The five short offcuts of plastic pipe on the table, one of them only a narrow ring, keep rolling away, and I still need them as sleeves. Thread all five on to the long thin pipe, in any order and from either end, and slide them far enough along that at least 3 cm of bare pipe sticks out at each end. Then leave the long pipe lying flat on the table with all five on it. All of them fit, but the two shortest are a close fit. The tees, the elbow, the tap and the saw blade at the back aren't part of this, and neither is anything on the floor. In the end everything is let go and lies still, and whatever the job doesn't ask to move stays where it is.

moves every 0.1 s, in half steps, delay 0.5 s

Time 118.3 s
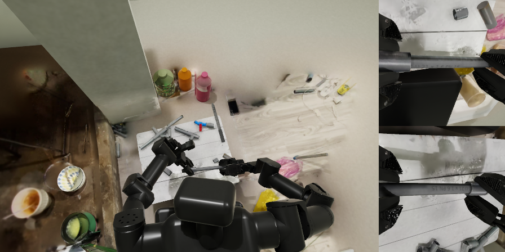C569 R541842313441579516491474596021e620736251 L501843307553575461508449414029e446747266

L499500498500500500513
hold
hold
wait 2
L491492505
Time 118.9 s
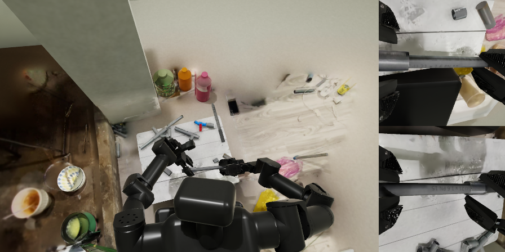C569 R541842313441579516491474596021e620736251 L502843307553575461507450414058e445747265

L485482510
L465466522503502501500
L451456529504504500500
L433474527515516507500
L426498519526528512500
L430518507530538517500
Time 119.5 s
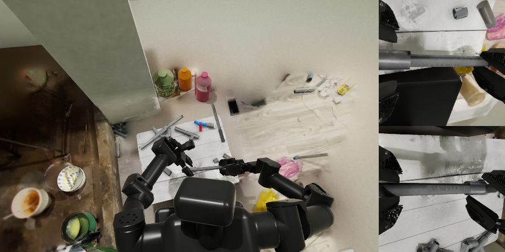C569 R541842313441579516491474596021e620736251 L500841308553575460508449414058e443747265

L430528503532542518500e454488492
L436532501532544518500e455488489
L433536497530544518500
L440540495530544518500
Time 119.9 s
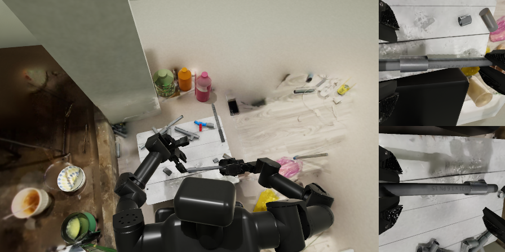C569 R541842313441579516491474596021e620736251 L488836312546581463500458409058e435745265

L442544494532542518500
L446548493532542518500
L449552489530544518500
L464552490525538514500
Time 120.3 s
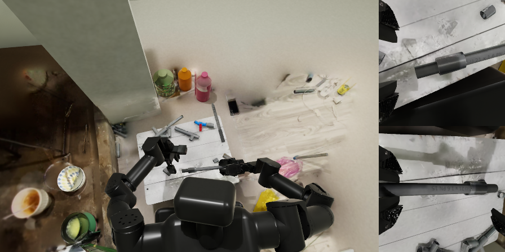C569 R541842313441579516491474596021e620736251 L476842313527592471479476405058e427743263

L475554490519530512500
L486540492511516507500
L496526491503506503500
L502512499
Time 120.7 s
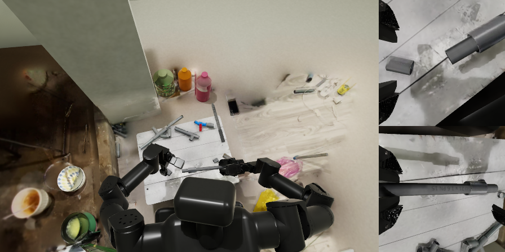C569 R541842313441579516491474596021e620736251 L464851314508599489453494412058e421742259

L501506497
hold
hold
hold
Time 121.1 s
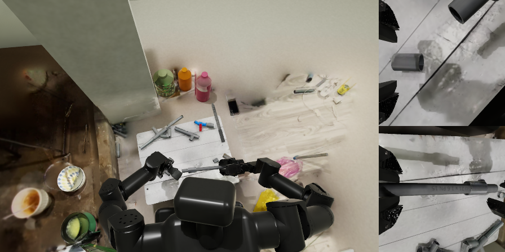C569 R541842313441579516491474596021e620736251 L459860313500600500439500421058e421743257

L502510499
L501520497
L500538496
L499550496
L499550496
L497544499
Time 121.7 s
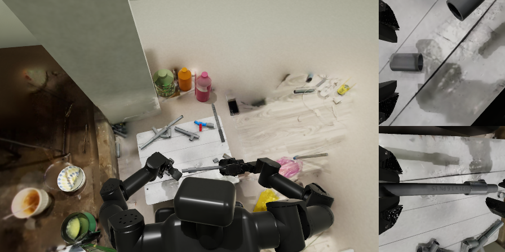C569 R541842313441579516491474596021e620736251 L459861313500600501439500421058e422744257

L499530503
L500518500
L501506502500502500460
L501502502498502501460
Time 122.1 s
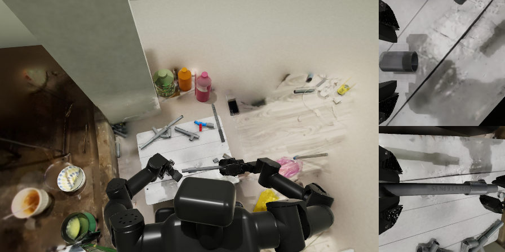C569 R541842313441579516491474596021e620736251 L459870312500600500439500421058e428746259

L500500504500500500460
L501500502500500500466
L500500500500500500467
L500500500500500500467
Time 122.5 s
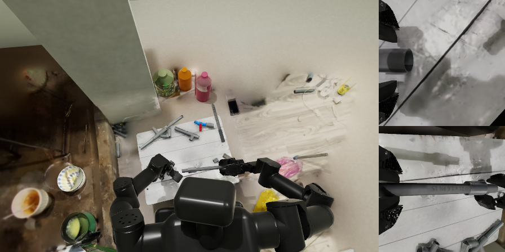C569 R541842313441579516491474596021e620736251 L459875312500600500438500421053e433747261

hold
hold
hold
hold
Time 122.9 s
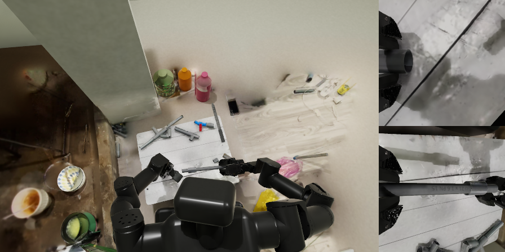C569 R541842313441579516491474596021e620736251 L459875312500600500438500422034e433747261

L501478497498496501490
L501458497496492501490
L507436495492472501490
L511422489488456502490
L523418487485448501490
L526422484484446502490
L533428481484446502490
L540432481484446502490
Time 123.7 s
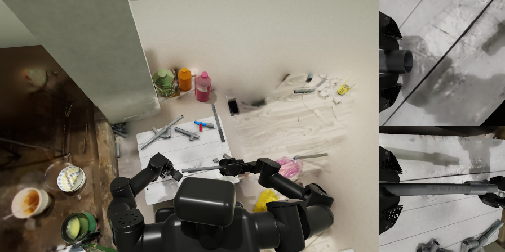C569 R541842313441579516491474596021e620736251 L458867311497600496446495416034e429746259

L555448486485454501490
L562462494488460502490
L549480501494478500490
L531492508498492501490
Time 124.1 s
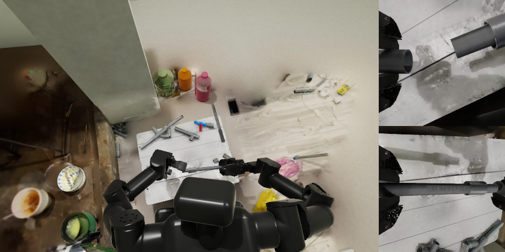C569 R541842313441579516491474596021e620736251 L462852307498599483482483403034e427746256

L508500504
L505500502
hold
hold
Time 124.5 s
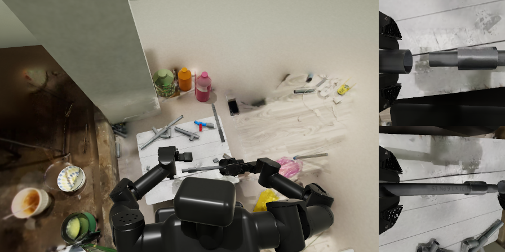C569 R541842313441579516491474596021e620736251 L473844305503597474508474404034e432748257

hold
L505500502
L509502501501502497490
L516502503
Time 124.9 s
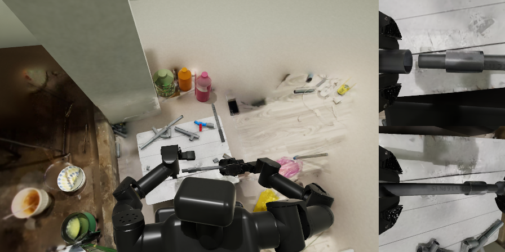C569 R541842313441579516491474596021e620736251 L473844305502597474510474404034e435748259

L520504501
L526502501
L526500501
L531500503
L534500504
L549500505
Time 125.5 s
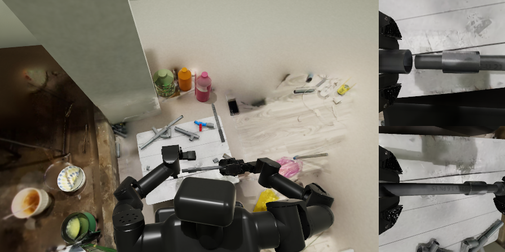C569 R541842313441579516491474596021e620736251 L476844306503597474509474404034e436749259

L560500505
L573498507
L574498509e560490529
L560498507e546488525
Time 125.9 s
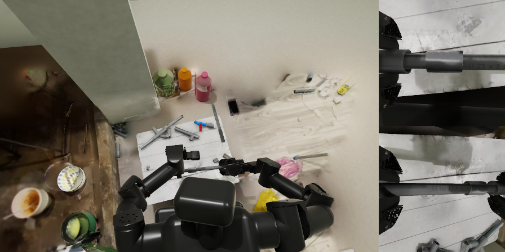C569 R541842313441579516491474596021e620736251 L481844306503597474509474404034e440749260

L543498505
L518500502
L506500500
hold
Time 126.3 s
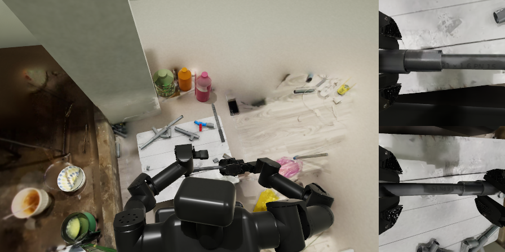C569 R541842313441579516491474596021e620736251 L496845307503597474509474404034e450749264

hold
hold
hold
L500500500500500500528
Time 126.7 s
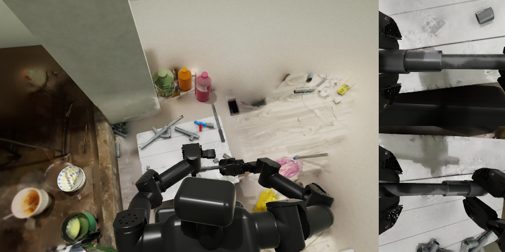C569 R541842313441579516491474596021e620736251 L501844308503597474509474404034e456747266

L500500500500500500528
L500500500500500500526
L500500500500500500513
hold
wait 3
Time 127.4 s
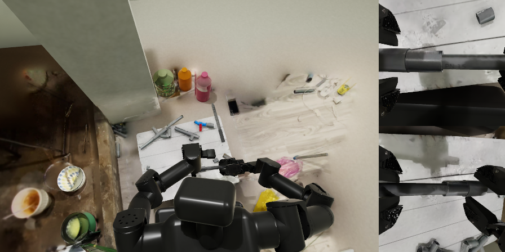C569 R541842313441579516491474596021e620736251 L501844308503597474509474404058e456747266

L488486502
L479472506
L450460515
L429456516504504499500
L400478518511508500492
L390498516517510500492
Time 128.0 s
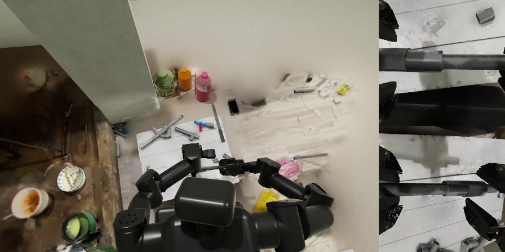C569 R541842313441579516491474596021e620736251 L500843307503596474509474404061e453747266

L384516509517510500493
L385522507517512500500e407484458
L387528506517512500500e414480458
L389530506517512500500
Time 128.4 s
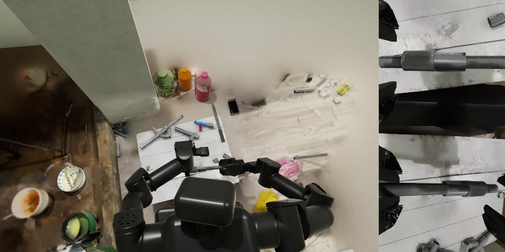C569 R541842313441579516491474596021e620736251 L487836311503597477506477403060e441746265

L390534503516512498500
L389536506516512498500
L386544504515512501500
L388548504515512501500
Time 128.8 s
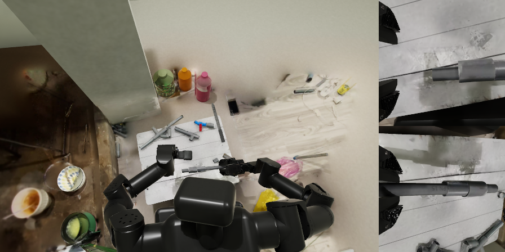C569 R541842313441579516491474596021e620736251 L464841314501600491497491400054e422743257

L407554503513510501500
L422560504511508502500
L460548502506504500500
L486532497
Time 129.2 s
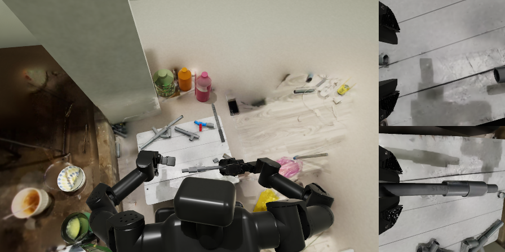C569 R541842313441579516491474596021e620736251 L445847316502600502489502401054e411740250

L504514500
L504504500
hold
hold
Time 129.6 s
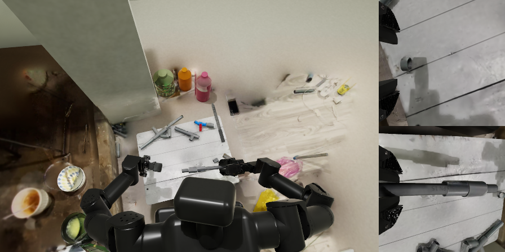C569 R541842313441579516491474596021e620736251 L426859317502599512482512402054e408738247

hold
L501510502
L501518502
L499536503500496500500
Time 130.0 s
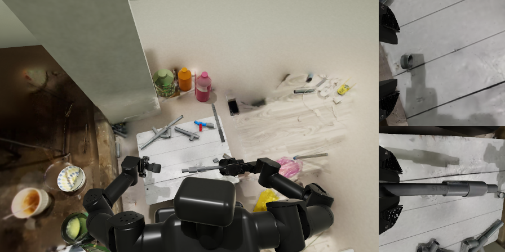C569 R541842313441579516491474596021e620736251 L427861317502599512482512402054e410739248

L500548504500494500500
L501550504498494501500
L501546504
L500530504
L499518503
L499508503500498500460
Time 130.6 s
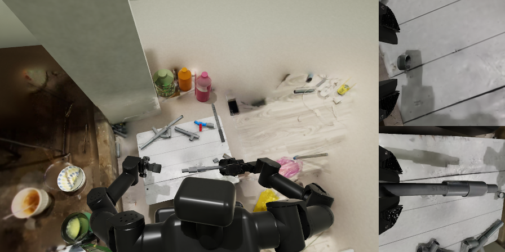C569 R541842313441579516491474596021e620736251 L427867318502599512485513402054e414742251

L500502500500500500460
L500500500500500500460
L499498498500500500472
L501500497500500500474
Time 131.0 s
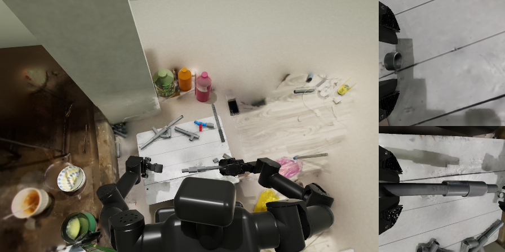C569 R541842313441579516491474596021e620736251 L427874319502599512486512402054e422744255

L499500498500500500474
L499500498500500500474
hold
hold
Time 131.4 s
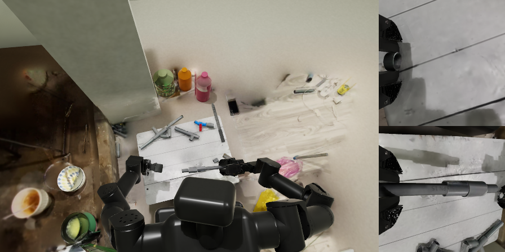C569 R541842313441579516491474596021e620736251 L427874319502599512486512402027e422745256

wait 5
L508484499504500500490
L518468497509500501490
L540454493525500503490
L559446491538500505490
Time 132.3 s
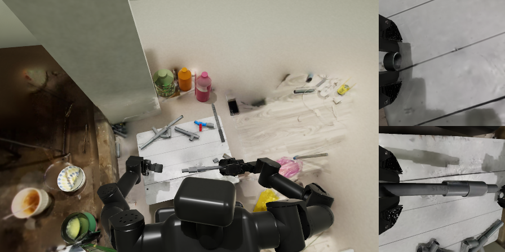C569 R541842313441579516491474596021e620736251 L427874319502599512486512402027e420744254

L577452477546502504490
L574456476550500507490
L577462471550500507490
L581462472549500505490
L580464468549500505490
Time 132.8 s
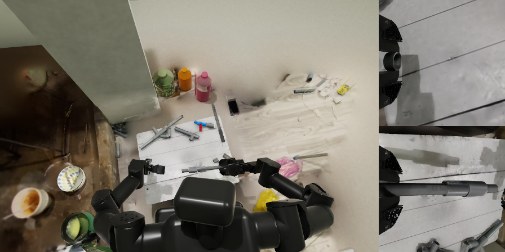C569 R541842313441579516491474596021e620736251 L431866320499597526487525404027e415744246

L577464467550500507490
L573466462550498507490
L571468461548498508490
L569470463548498508490
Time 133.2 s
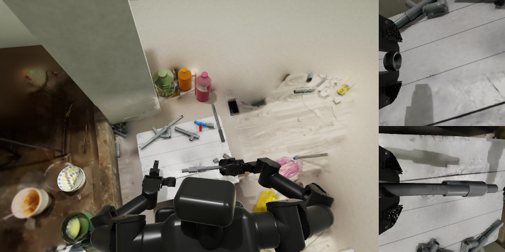C569 R541842313441579516491474596021e620736251 L445856318493580560484558420027e416747230

L569470468550498507490
L566482475541498506490
L561496486530498506490
L540502498516498503490
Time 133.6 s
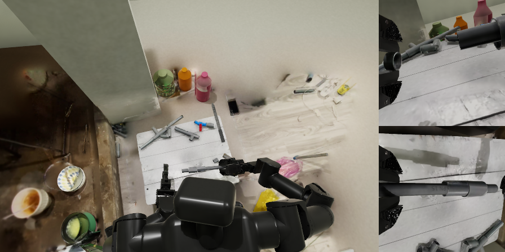C569 R541842313441579516491474596021e620736251 L462845313489546588481586452027e433755219

L523504504
L508502504
L504500500
hold
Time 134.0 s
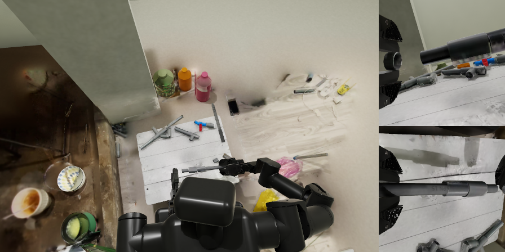C569 R541842313441579516491474596021e620736251 L475839308488516598476595482027e452759216

hold
hold
L503500501
L505500502
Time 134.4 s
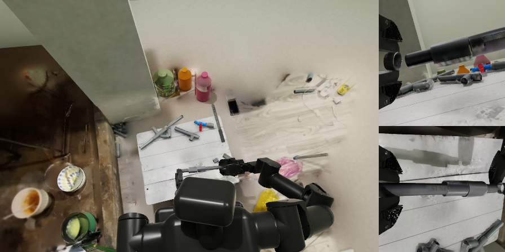C569 R541842313441579516491474596021e620736251 L478839309487514598477596483027e460759219

L510502505
L515502507
L517500506
L517500504
L515502501e504500518
L513502501e503500518
L515500505498504501490
L510502503496502500490
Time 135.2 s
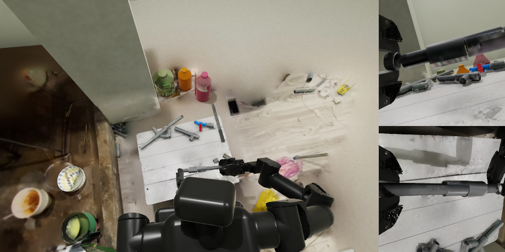C569 R541842313441579516491474596021e620736251 L480840310487514598477596483027e462759220

L508502504492500496490
L507502502489498493490
L506502500486496490490
L506502500485496489490
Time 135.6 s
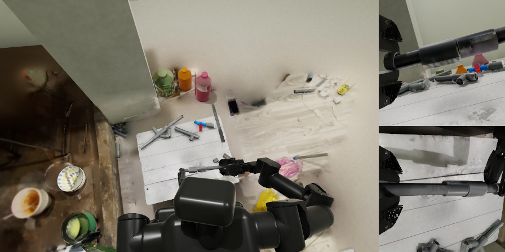C569 R541842314441579516491474596021e620736251 L482840310487515598477596482027e462759222

L506502498482498487490e454500502
L504502499481498488490e449500506
L505500502482498486490
L507500502481498484490
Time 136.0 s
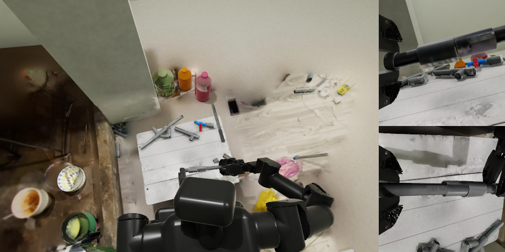C569 R541842314441579516491474596021e620736251 L483841310486522596480595475027e459759221

L504500500485500484490
L504498500490500485490
L504500500495500487490
L505498502498500490490
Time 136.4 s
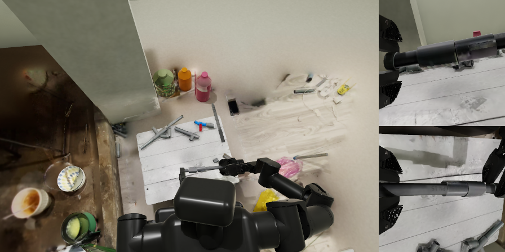C569 R541842313441579515491474596021e620736251 L483843310486538591490591460027e450759221

hold
hold
hold
hold
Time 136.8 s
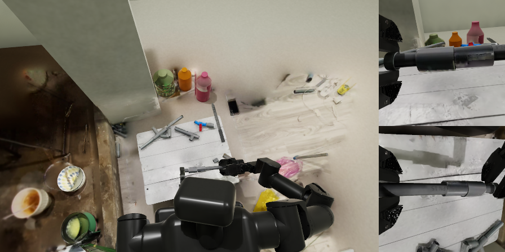C569 R541842313441579516491474596021e620736251 L484843310490547588500588453027e444758221

L506498500504500499507
L511496500508500499500
L522496500512500498500
L530496501513500495500
